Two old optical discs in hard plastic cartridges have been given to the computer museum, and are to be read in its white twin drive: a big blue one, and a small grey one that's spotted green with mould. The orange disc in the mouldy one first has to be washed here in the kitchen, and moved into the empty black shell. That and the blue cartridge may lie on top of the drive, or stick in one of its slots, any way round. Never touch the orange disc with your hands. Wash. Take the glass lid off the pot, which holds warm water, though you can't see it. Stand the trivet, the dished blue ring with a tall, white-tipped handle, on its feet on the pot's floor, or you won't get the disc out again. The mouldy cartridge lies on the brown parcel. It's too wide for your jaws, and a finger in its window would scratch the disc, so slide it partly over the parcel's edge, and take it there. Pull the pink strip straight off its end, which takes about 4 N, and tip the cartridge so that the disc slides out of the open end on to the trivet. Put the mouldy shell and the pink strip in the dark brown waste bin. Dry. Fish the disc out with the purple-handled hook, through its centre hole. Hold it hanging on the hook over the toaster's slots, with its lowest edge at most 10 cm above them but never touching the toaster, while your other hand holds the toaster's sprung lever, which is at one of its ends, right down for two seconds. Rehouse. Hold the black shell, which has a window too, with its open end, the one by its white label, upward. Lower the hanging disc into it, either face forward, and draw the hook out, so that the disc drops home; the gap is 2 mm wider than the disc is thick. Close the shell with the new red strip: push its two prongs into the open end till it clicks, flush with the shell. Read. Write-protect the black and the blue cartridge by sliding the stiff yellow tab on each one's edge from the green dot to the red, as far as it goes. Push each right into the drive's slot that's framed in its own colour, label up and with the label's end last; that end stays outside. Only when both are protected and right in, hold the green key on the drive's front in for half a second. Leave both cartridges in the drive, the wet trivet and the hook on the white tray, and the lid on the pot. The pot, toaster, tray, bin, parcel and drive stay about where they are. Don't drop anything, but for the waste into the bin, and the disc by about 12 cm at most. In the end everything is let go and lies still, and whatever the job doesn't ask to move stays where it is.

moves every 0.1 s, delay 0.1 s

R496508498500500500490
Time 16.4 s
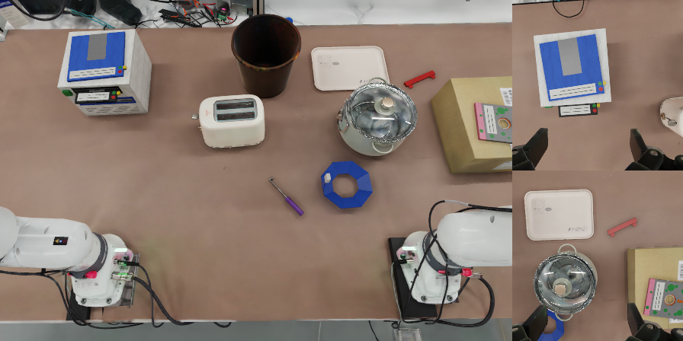C569 R638636415501600504600499502085e635593296 L380637420496599512600504498085e372594296

R492516495500500500490
R484533490500500500491
R476547485
R469558478500501500500
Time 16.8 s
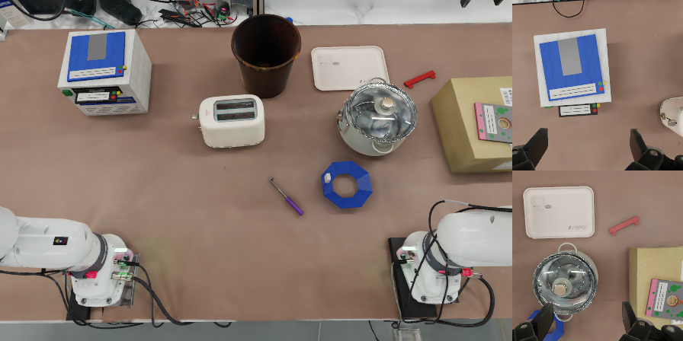C569 R636642415501600502600499503075e634592295 L380637420496599512600504498085e372594296

R465564471
R464566467
R465567466501502501500
R466566466
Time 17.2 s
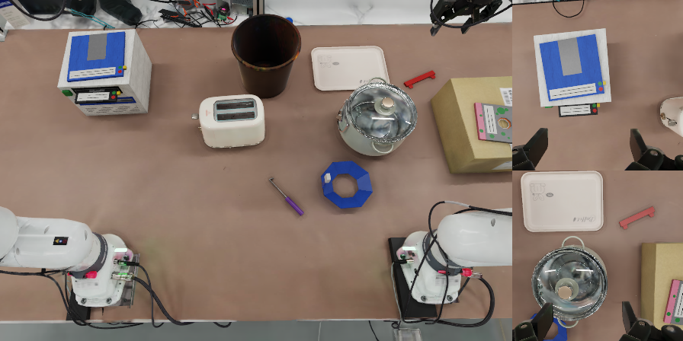C569 R627662411502600500600498504075e633592291 L380637420496599512600504498085e372594296

R466566466501502502500
R465564467501503502500
R465563468501503502500
R468556471501503502500
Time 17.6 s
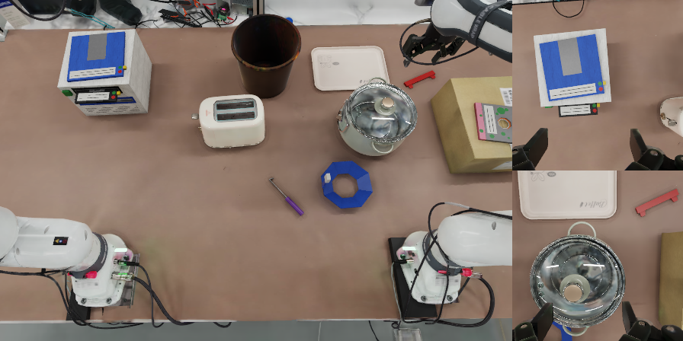C569 R617684403502600499600498504075e631591287 L380637420496599512600504498085e372594296

R471551474501502502500
R479542480502502502500
R484536486502502502500
R490526492502503502500
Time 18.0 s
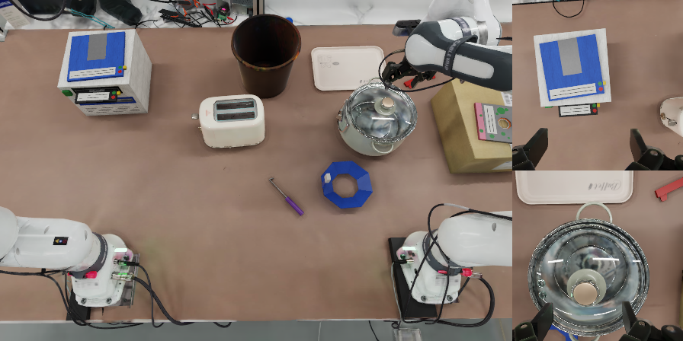C569 R610700396502600498600498504075e630591287 L380637420496599512600504498085e372594296

R492520496501503502500
R493511499501503502500
R493506501501502502500
R493502502501502502500
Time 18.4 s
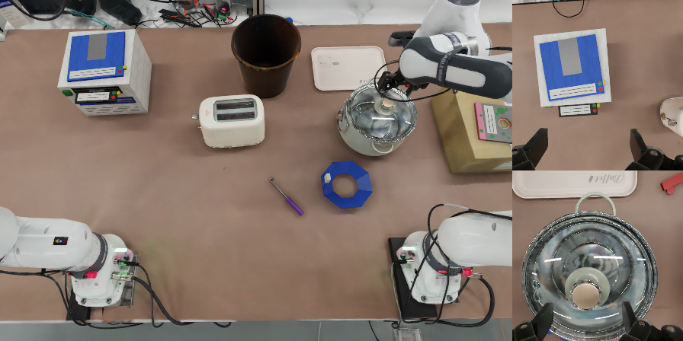C569 R609706394502600499600498504075e630591287 L380637420496599512600504498085e372594296

R493500501
R493500501
R493500501
R494500500
R496500500
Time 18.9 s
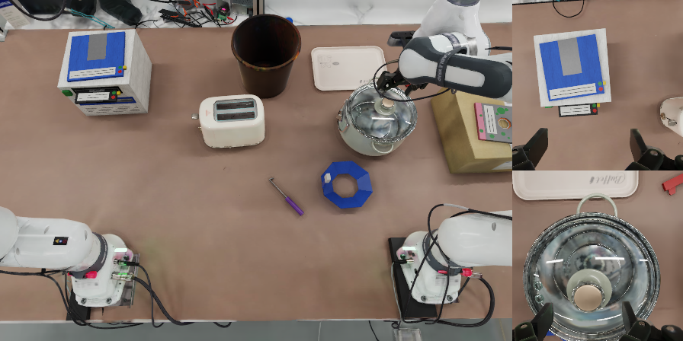C569 R608706395501600499600499503075e630591287 L380637420496599512600504498085e372594296

R498501499
hold
hold
hold
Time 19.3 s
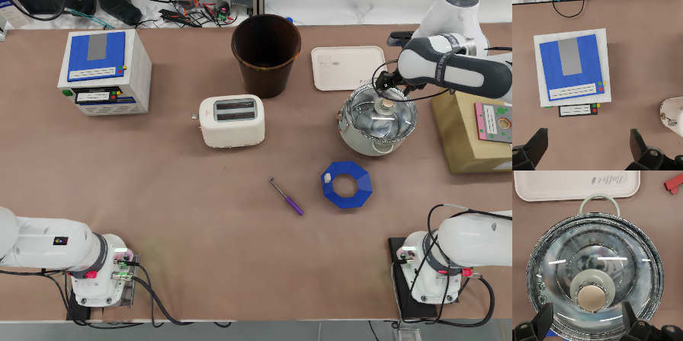C569 R608707395500600500600500502075e630591287 L380637420496599512600504498085e372594296

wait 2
R500508500
R500517500
R499525500
R499530500
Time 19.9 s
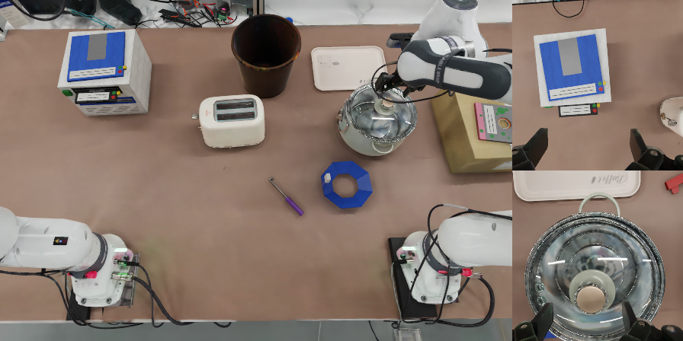C569 R608709395500600500600500502075e630591288 L380637420496599512600504498085e372594296

R499528501
R500524501
R501515502
R501507502
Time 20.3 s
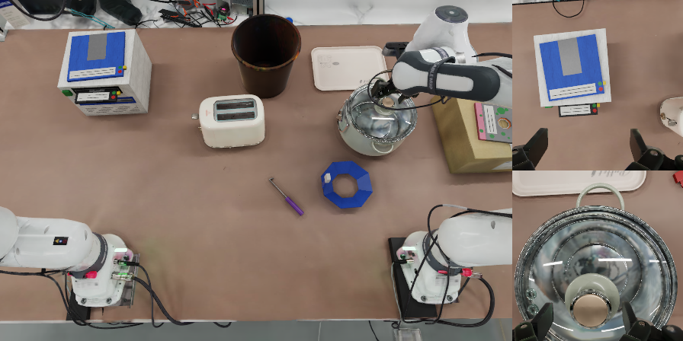C569 R607717394499600500600501501075e630592292 L380637420496599512600504498085e372594296

R501502502
R501500502
R501499502
R501499501
R502499501501499498460
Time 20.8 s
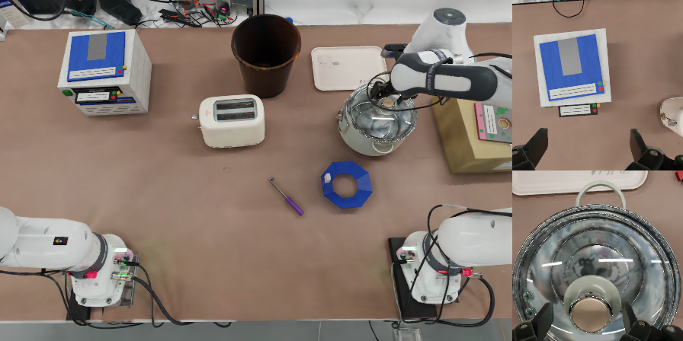C569 R607718394499600499600501501075e630592293 L380637420496599512600504498085e372594296

R502499501501499498460
R502500501500499498460
R502500501500500499460
R501500500500500500460
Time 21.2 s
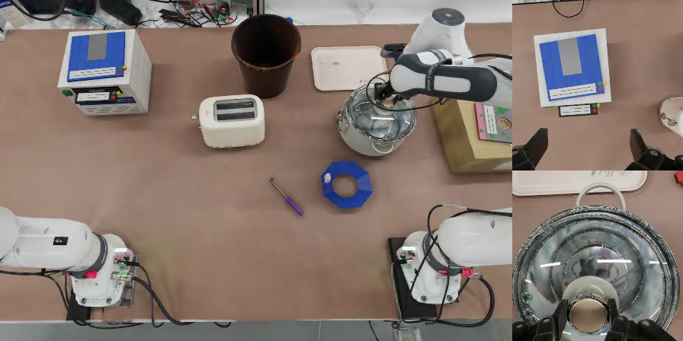C569 R607718395500600500600500502046e630592293 L380637420496599512600504498085e372594296

R501500500500500500460
R501500500500500500460
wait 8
R501489500
R501479500
R492468500
R482458499
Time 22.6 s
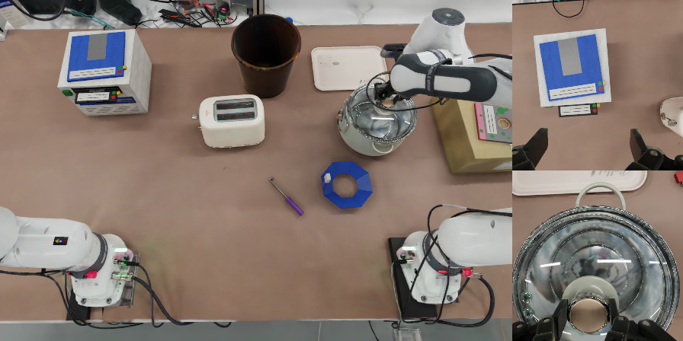C569 R607718395500600500600500502046e630592293 L380637420496599512600504498085e372594296

R461454497
R443454495
R426460491
R417466490
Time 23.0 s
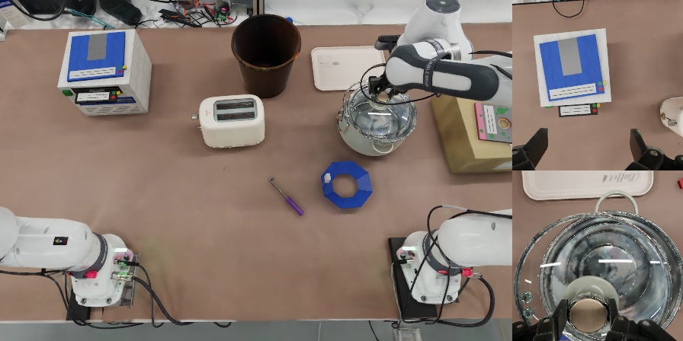C569 R597709395500600500600500502046e629592290 L380637420496599512600504498085e372594296

R414476488
R414485488
R416497486
R418507485
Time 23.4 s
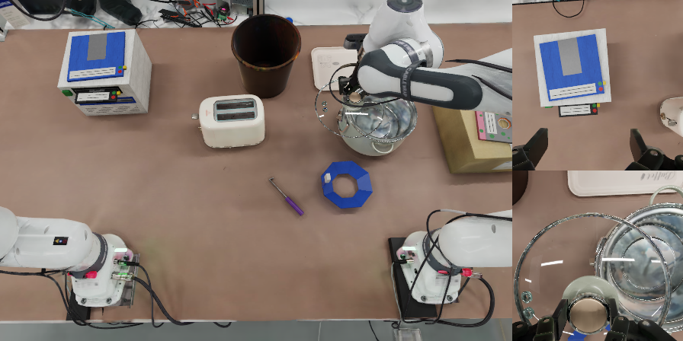C569 R572703389500600502600500502046e625592290 L380637420496599512600504498085e372594296

R424512483
R429514482
R442520488
R454525493
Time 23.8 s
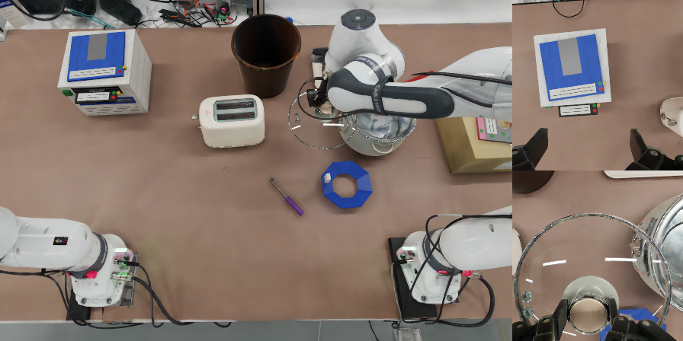C569 R551708381501600500600499502046e621594297 L380637420496599512600504498085e372594296

R471529501
R482532506
R489534508
R492535508
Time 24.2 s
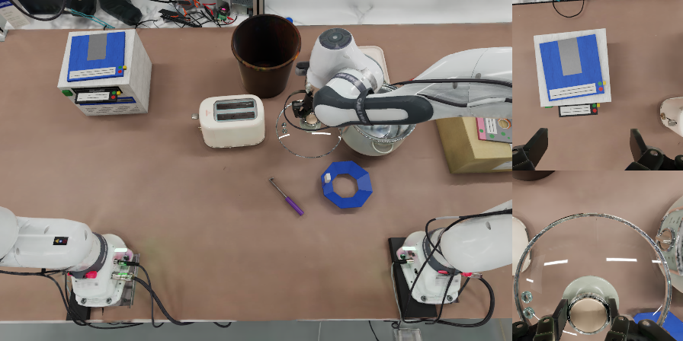C569 R543719379501600500600499502046e618597304 L380637420496599512600504498085e372594296

R493538506
R494541504
R495543502
R495545501
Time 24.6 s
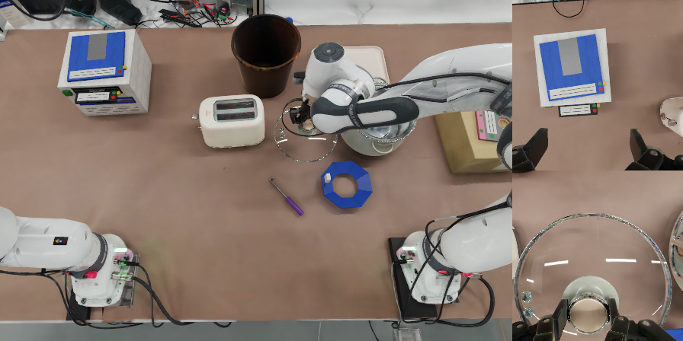C569 R542732381501600499600499502046e615601312 L380637420496599512600504498085e372594296

R496542501
R496538501
R496528501
R497519501
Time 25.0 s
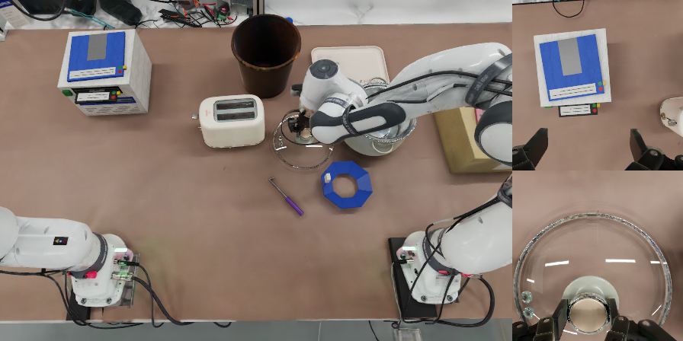C569 R543746380501600499600499502046e612606320 L380637420496599512600504498085e372594296

R497510501
R497504502
R497500502
R498500502
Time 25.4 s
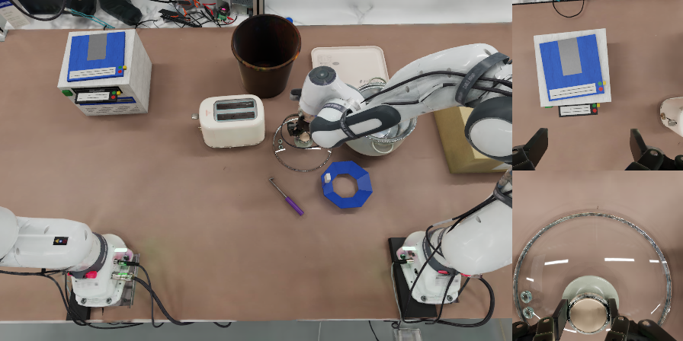C569 R542751380500600499600500502046e611608323 L380637420496599512600504498085e372594296

R498500502
R498500501
R498500501
R498500502
R498500501501500500525
R498500501501500500525
R498500501500500500525
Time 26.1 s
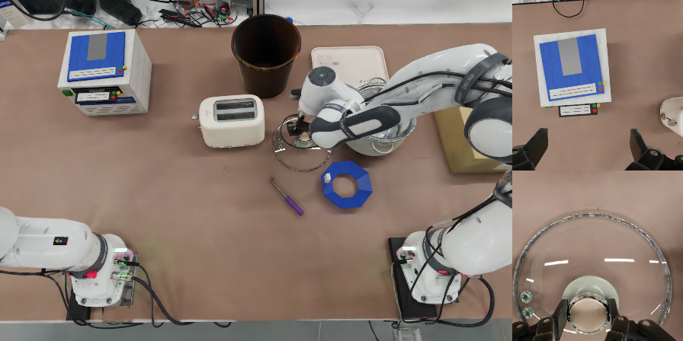C569 R542751380500600500600500502050e611608322 L380637420496599512600504498085e372594296

R499500500500500500517
R500500499499500500505
hold
hold
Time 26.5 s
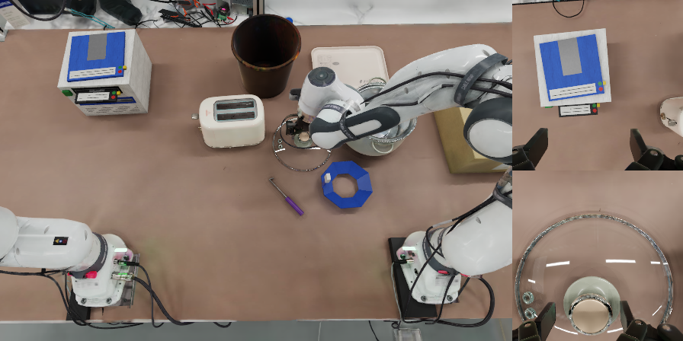C569 R542751380500600500600500502071e610608322 L380637420496599512600504498085e372594296

hold
hold
hold
hold
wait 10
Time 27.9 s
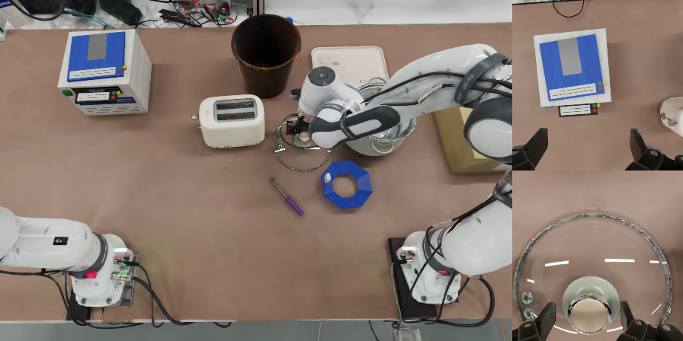C569 R542751380500600500600500501071e611608322 L380637420496599512600504498085e372594296

hold
hold
hold
R500489501
R500478501
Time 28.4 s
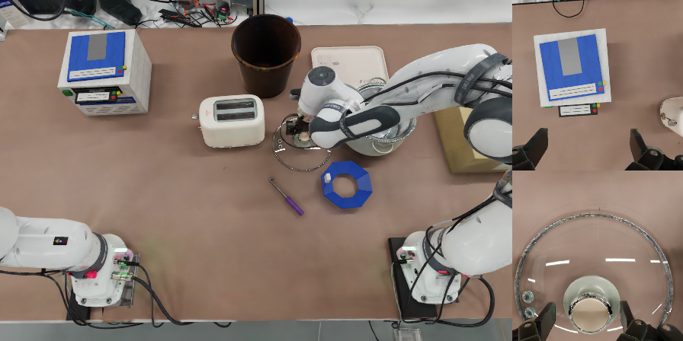C569 R542751380500600499600500502071e611608322 L380637420496599512600504498085e372594296

R502464497501500499500
R505452493
R512449477505499496500
R518450463507498495500
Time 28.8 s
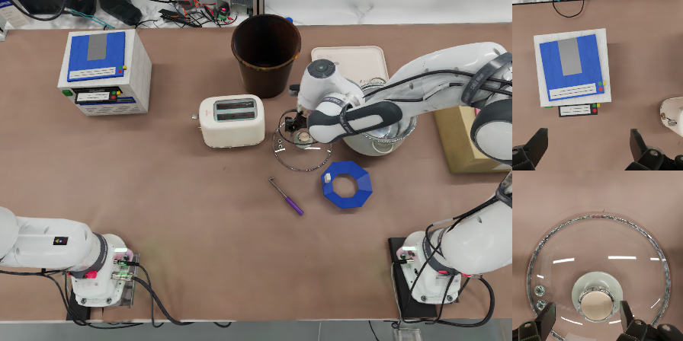C569 R540744380500600498600500502071e612606319 L380637420496599512600504498085e372594296

R526452443509498494480
R533454428510499493480
R538453419509500495482
R540451417508501497500
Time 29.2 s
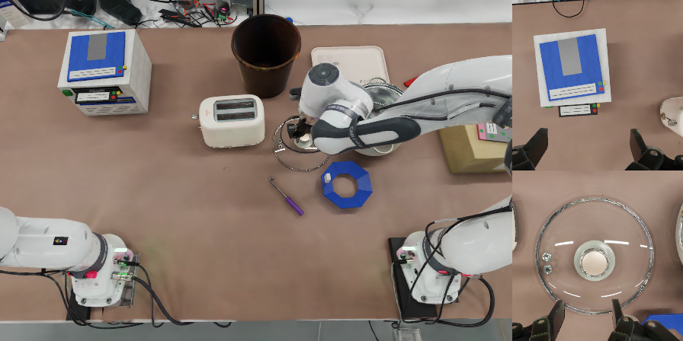C569 R542732366504600502600496507052e616598304 L380637420496599512600504498085e372594296

R542453423505501500500
R543455431502500503500
R540470446500499504500
R535484459498499505500
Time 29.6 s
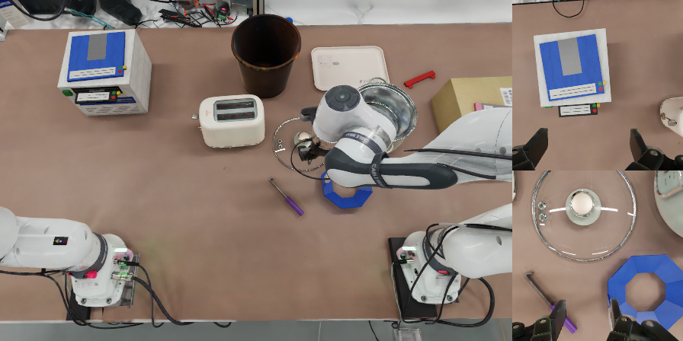C569 R548720343504600501600496507051e624591278 L380637420496599512600504498085e372594296

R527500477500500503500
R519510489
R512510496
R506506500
